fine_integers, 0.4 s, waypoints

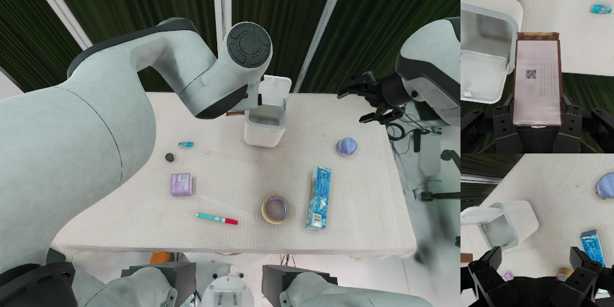R 485 -311 312, 17 40 -90, -51 -75 -43, 85. L 561 1 301, 48 6 -88, -13 99 0, 53. Camera 112 0 865, 38 1 -92, 3 -100 0
48479,-31139,31180,-25836,7690,-767,8496,56138,61,30091,-1747,26317,444,5263

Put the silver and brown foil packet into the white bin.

48480,-31140,31177,-25836,7683,-787,8500,54952,-9680,30108,865,23258,-471,5300
